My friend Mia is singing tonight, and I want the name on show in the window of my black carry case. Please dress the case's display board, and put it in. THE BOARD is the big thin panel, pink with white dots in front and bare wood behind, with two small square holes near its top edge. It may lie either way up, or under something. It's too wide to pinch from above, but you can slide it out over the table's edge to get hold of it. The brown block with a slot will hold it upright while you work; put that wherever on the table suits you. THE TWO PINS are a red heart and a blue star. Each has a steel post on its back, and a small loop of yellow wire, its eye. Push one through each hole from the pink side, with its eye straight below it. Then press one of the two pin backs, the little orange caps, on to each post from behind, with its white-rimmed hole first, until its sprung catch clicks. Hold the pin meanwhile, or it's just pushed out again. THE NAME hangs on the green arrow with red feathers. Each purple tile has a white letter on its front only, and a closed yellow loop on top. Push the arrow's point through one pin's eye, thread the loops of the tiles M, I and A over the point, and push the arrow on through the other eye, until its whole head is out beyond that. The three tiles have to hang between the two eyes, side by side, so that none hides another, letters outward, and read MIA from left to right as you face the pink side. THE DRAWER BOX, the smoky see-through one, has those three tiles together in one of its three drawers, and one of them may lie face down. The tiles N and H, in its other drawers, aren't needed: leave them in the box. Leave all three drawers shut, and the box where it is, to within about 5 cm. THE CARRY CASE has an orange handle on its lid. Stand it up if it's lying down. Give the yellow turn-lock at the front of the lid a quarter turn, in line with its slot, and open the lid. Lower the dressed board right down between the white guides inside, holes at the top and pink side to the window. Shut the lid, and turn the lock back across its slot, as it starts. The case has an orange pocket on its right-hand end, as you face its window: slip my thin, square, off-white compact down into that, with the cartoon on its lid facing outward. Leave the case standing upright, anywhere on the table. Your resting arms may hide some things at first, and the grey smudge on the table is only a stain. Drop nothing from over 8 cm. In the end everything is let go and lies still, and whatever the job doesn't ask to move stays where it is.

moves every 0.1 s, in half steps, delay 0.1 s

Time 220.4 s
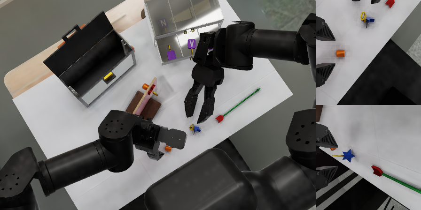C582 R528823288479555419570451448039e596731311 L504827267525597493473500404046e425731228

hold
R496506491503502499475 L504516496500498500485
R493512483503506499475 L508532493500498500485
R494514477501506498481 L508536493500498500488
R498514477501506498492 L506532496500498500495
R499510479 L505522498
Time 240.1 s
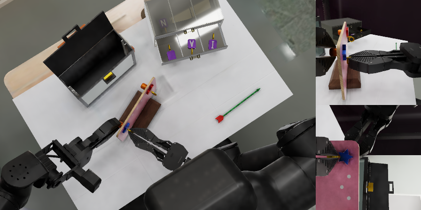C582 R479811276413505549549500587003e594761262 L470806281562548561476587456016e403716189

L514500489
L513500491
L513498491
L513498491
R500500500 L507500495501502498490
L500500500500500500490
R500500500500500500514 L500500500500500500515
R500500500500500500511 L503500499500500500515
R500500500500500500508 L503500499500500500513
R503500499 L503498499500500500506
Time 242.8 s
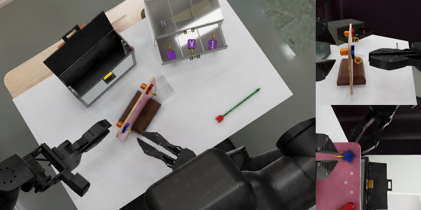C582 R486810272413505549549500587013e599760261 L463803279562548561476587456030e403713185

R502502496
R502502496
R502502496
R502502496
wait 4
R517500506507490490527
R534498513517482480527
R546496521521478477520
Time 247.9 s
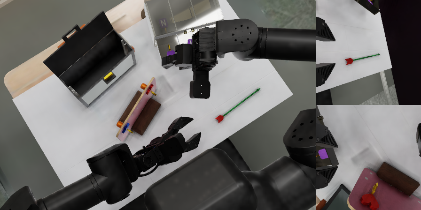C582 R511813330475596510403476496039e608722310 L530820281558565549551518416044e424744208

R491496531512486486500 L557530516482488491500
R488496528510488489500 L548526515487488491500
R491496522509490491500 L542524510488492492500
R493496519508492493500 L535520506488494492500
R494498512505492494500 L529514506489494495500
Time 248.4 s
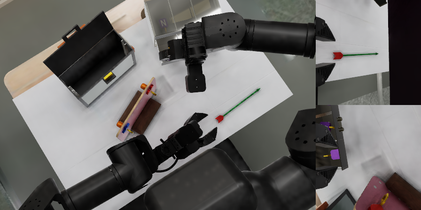C582 R510813336485598516402488483039e601724313 L542826285559566546560503420044e435752212

R494498508504496497500 L520510501495496497500
R494496512504494496500 L510504498
R495498515506492492500 L504502497
R491496518508492493500 L504500497
R493498514505492494500 L504500497
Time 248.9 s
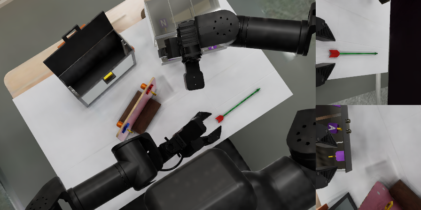C582 R510813340490597520403494477039e598724314 L545828286559567546562500421044e438753213

R495498515505492494500 L504500497
R494498517506494492500
R493496510504496496500
R494496504
R497498501
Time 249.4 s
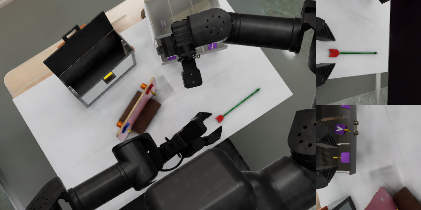C582 R509813343494597524404501472039e594725315 L545828286559567546561500421044e439754213

hold
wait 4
R497510505500500500474 L512514508500500500489
R495524511500500500474 L524530514498500499489
R495532513500500500480 L526532515498500499491
R495532513500498500492 L519530512
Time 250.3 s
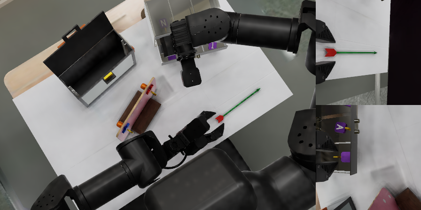C582 R508816344493597524404500472018e592726315 L548831288559567546562499421036e442755215

R497526510 L513522509
R498520508 L509516505
R497516505 L504508502500502500467
R498514504 L503502499500502500467
R499508502500500500487 L500502500500500500477
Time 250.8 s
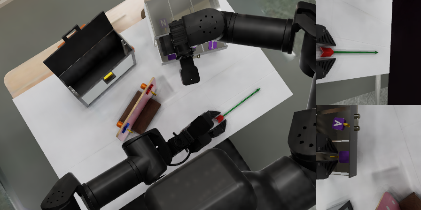C582 R507822346493597524404500471013e590727315 L551835290559567545561499421021e447757216

R500504500500500500487 L498502499500500500483
R501502498498500499492 L498502499500500500483
L498502499499500502483
hold
hold
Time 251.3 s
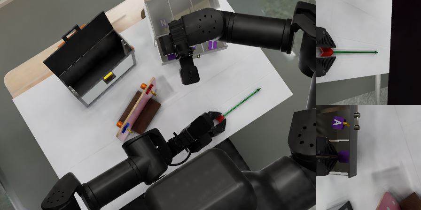C582 R507822347493597524404500471003e589727315 L551835290559567545561499421018e447756217

L496502500
L496502500
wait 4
L498480499
L498456499
R500476500 L503440504
R500452500 L505434507
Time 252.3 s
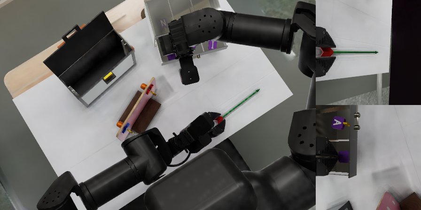C582 R508822346494597523404501471003e589727315 L550830289558568544561499421018e445755217

R497448505 L504460504
R496464507 L504480506e499504493
R498476504 L502496501e503506490
R498478504 L504494500
R498478504 L504496500
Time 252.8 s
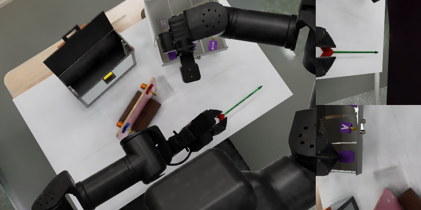C582 R508814346494597523404501471003e591725316 L550824290558568545561499421018e443755217

R498480504 L504496500
R498480504 L504496500
R499484506 L504496500
R499490506 L504496502
R500494504 L504496502
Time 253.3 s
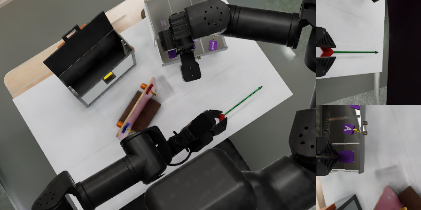C582 R507811346494597523404501471003e592723316 L550824290558568545561499421018e443755217

R500496504 L504496502
R498496504 L504498502
R499496502 L504498502
R499496502 L502498501
R498496504 L502498501
R500496504
R500496504
R500496504
R500496504
R500496504
R499496502
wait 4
R501498494496508507497 L477494484504498504490
R503498486490514515497 L452490467511494510490
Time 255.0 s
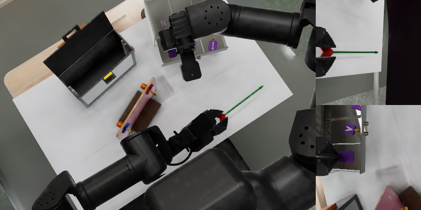C582 R507810346493597523404499472003e593723316 L550823290558567546562500421018e442754216

R510502480489514517497 L438490455512494513490
R508504488494508508497 L469492469505498507490
R507504486493508510497 L468492470505496507490
R503500481490512515497 L450488466508494511490
R511502479488516514497 L440490454509494513490
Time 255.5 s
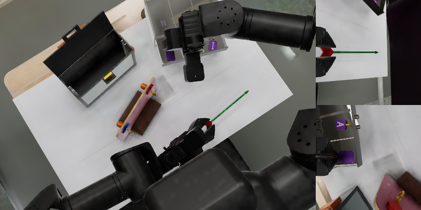C582 R508809343482597517403485482003e600722314 L538821282550568554565512425018e433752207

R507504486491508509497 L470492471505496507490
R507504486493508510497 L468492470505496507490
R504502484491512513497 L449490463508494511490
R509502478488514514497 L439490453510494512490
R507502486493508510497 L468492470505498507490
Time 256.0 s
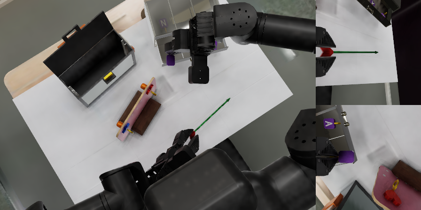C582 R508809339472595511404472495003e607721312 L525819274540567562567524430018e425748198

R509504487493510510497 L469494469505496507490
R505502482488514514497 L453488465509494509490
R508502479488514514497 L441490452508494511490
R508504488494508508497 L468492470505496507490
R507504486493508510497 L468492470505496507490
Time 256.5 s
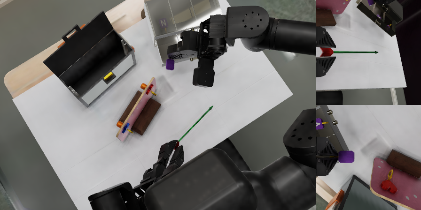C582 R510809336462592507408462507003e613718309 L514816266532566568568534435018e419743187

R505500482490512515497 L451488464510494512490
R511502479488514514497 L440492454509494513490
R508504484492508507497 L469494469504496506490
R507504486494508508497 L466494469504496506490
R504500484490512515497 L450488466509494509490
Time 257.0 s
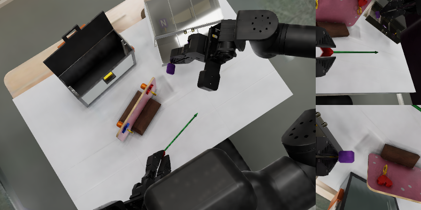C582 R510808332453588505414453518003e618716307 L503814259523563574567545441018e415737178

R511504479487514516497 L439490453509492513490
R509504487492510507497 L468494470505496507490
R508504484492508507497 L471494469504496506490
R503500481490512515497 L450488466508494511490
R511504479488514514497 L439492453510492512490
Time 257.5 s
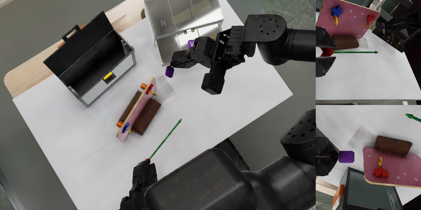C582 R511807329442582503423444531003e621713305 L491811251514558580565555448018e412730169

R510506485492508507497 L466496469505496507490
R508506484492508507497 L464500469503496508490
R505502480490512515497 L450488466508494511490
R510506476487514516497 L439492453508492511490
R510508480492508507497 L464498469504494506490
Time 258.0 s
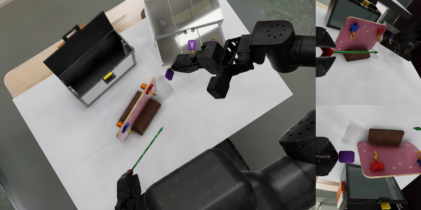C582 R511807326433574504435438544003e624711303 L479808243506552585563564456018e411721159

R509506482492508507497 L462498469504494509490
R505500480488512514497 L448490465510494512490
R511506474487514516497 L437494452507492513490
R514508473486518518497 L438500462507492513490
R514506469483520520497 L439506474508494511490
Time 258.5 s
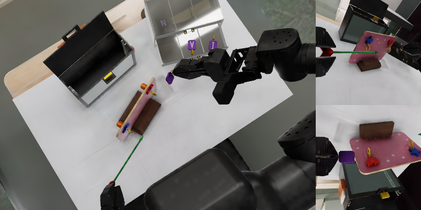C582 R512806322424565506449435556003e626711301 L467806235496546589559573465018e412713152

R515506465479520523497 L452522498505496507490
R515508465479520523497 L462534517
R513510466481522524497 L482518522
R511508465481522524497 L491506509
R512508463479520523497
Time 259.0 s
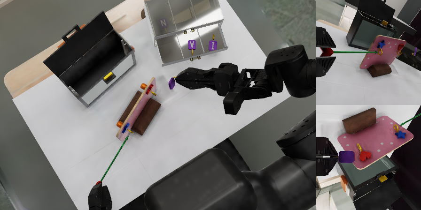C582 R514805316413547514477436573003e627714298 L458810235492543590557576469018e411713153

R511508465479520523497
R508510466481522524497
R506510467481522524497e500550464
R502512465479522523497e497554458
R501510471481522524497
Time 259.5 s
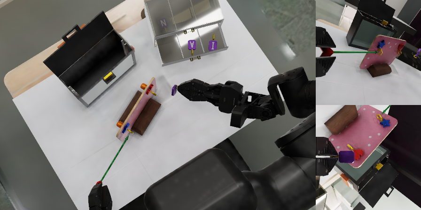C582 R515805309408529525506447584003e627724292 L458810235492543590557576468018e411714153

R497512471481522524497
R497514471481522524497
R493514470480522526497
R492516471480522526497
R488516471481520524497
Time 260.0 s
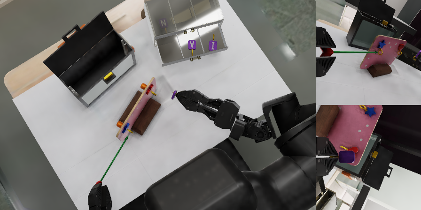C582 R514807304410513541534465587003e622738282 L458810235492543590557576469018e411714153

R487518473483520525497
R492512480490512515497
R491514482489512512497
R495510488488514514497
R489512481487514516497
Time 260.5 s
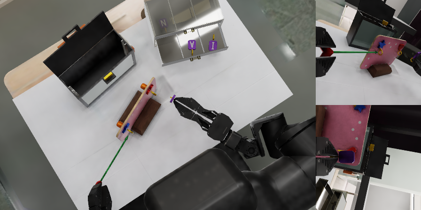C582 R512809300415503553551483584003e614749272 L458810236492543590557576469018e411714153

R495508488494508508497
R495508488494506508497
R496506489492510512497
R490508484491512513497
R491508487491510513497
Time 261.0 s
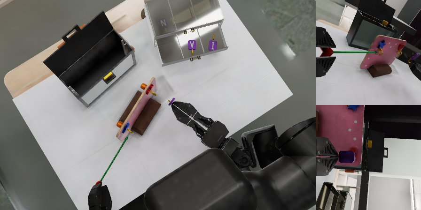C582 R510811297420498560560495580003e608755265 L458810235492543590557576469018e411714153

R495506493495506506497
R496502498
hold
hold
hold
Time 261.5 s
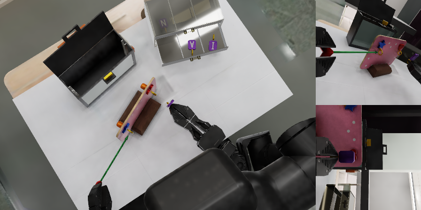C582 R509812296422497563563500578003e604758262 L458810235492543590557576469018e411714153

L502500505498500499490
L504500513
L508496520498502499490
L507496522497502496490
L505496516
L506496514
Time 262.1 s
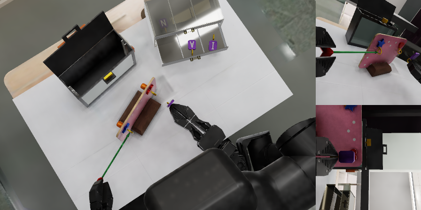C582 R509812296422497563563500578003e604758262 L459811238493545589557575466018e411714154

L508498511
L507498513
L508498511
L508498511
L508498511
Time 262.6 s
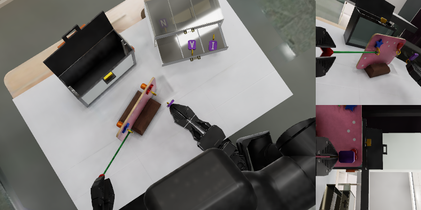C582 R509812296422497563563500578003e604758262 L460811241493545589557575466018e411716155

L507498513
L507498513
L507498513
L505498507
L503498504
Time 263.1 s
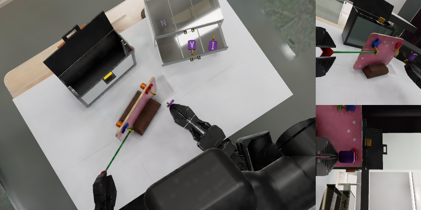C582 R509812296422497563563500578003e604758262 L462811243493545589558575467018e411717156

hold
hold
hold
L508498515
L515498532500502500490
L521496542502504501490
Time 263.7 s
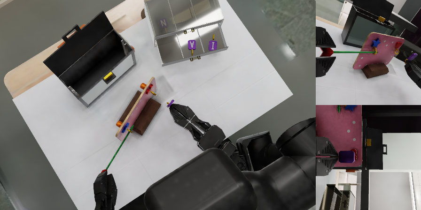C582 R509812296422497563563500578003e604758262 L463811245493546589557574466018e411718158

L519496541502504501490
L520498539501506498490
L519496541501506498490
L517498542502508501490
L518498540502510501490
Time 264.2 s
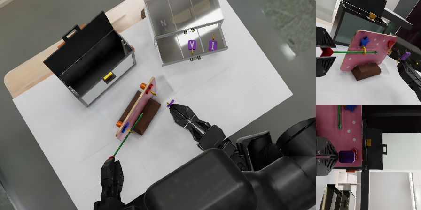C582 R509812296422497563563500578003e604758262 L468810255498545589556574463018e410723163

L508498524
L507498522500504500490
L511502523500506500490
L511498528503508499490
L505500516
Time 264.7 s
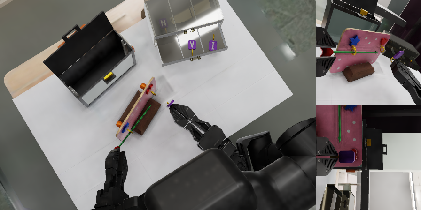C582 R509812296422497563563500578003e604758262 L471810262503545589554574460018e410725168

L505500512500504500490
L508500511
L506498514500506500490
L508500515500506500490
L505498516502504501490
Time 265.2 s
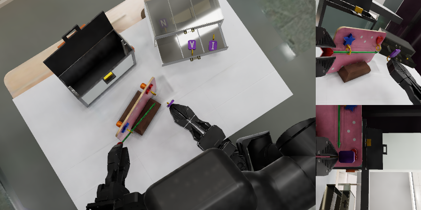C582 R509812296422497563563500578003e604758262 L473810265507545589552574458018e410726170

L507500513500504500490
L502500505
hold
hold
hold
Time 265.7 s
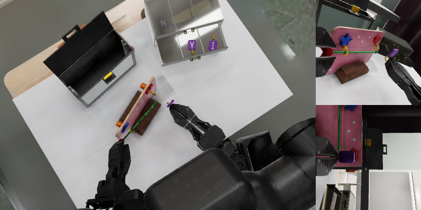C582 R509812296422497563563500578003e604758262 L474810267509545589551574457018e410726171

R488502505
R478502509
R478500512
R482502509499502502497
R483502507
R484500505
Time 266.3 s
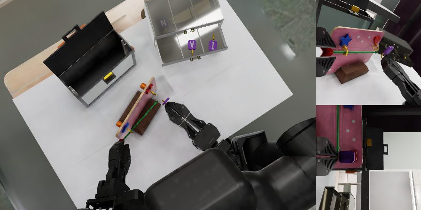C582 R505812297423497564564501577003e601759262 L474810267509545589551574457018e409726171

R487502509
R488502505
R488500505
R488500505
R491500504
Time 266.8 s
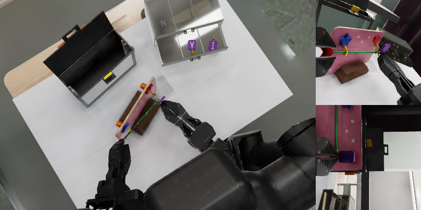C582 R502812299423497564564501577003e599760262 L474810267509545589551574457018e409726171

R495500502
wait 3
R498500499
R496498498
R494498495
R491498491
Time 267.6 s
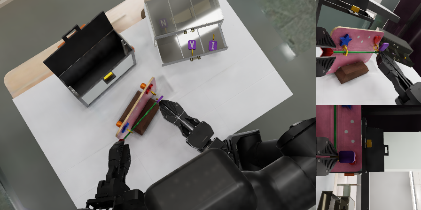C582 R501812299423497564564501577003e598760262 L474810267509545589551574457018e409726171

R490500488
R492500489
R493500487
R495500488
R493500487
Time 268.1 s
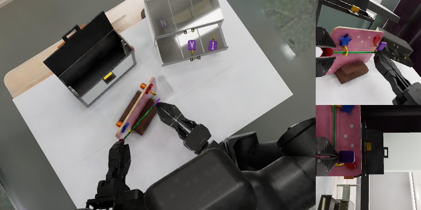C582 R499812297423497564564501577003e597760261 L474810267509545589551574457018e409726171

R491500487
R484502478
R479502471
R474500467
R476502468
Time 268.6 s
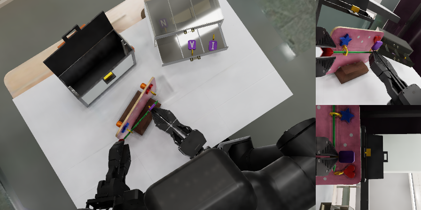C582 R495812292423497564564501577003e595761259 L474810267509545589551574457018e409726171

R474500467
R475502465
R475502465
R478502469
R486502479
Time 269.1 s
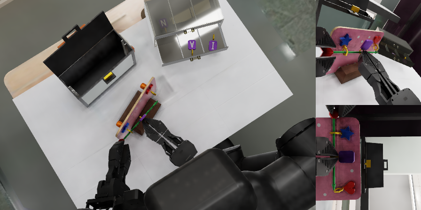C582 R488812284423497564564501577003e590763255 L474810267509545589551574457018e409726171

R490502484
R490502484
R488502483
R490502484
R495502488
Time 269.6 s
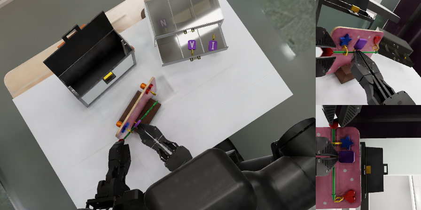C582 R485812280423497564564501577003e588764252 L474810267509545589551574457018e409726171

R495504488
R496506487
R495504484
R498502490
R500500496
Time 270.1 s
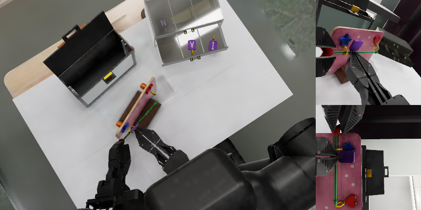C582 R483812277423497564564501577003e586764251 L474810267509545589551574457018e409726171

Re495500509
Re494500508
hold
hold
hold
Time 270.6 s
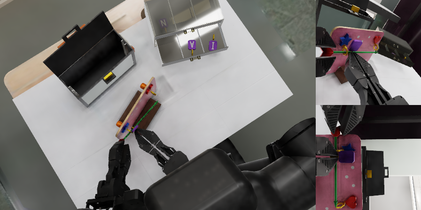C582 R483812277423497564564501577003e585764252 L474810267509545589551574457018e409726171

R503500504
R504500506
R505500507
R505500507
R503500504499502502514
R501500503499502502506
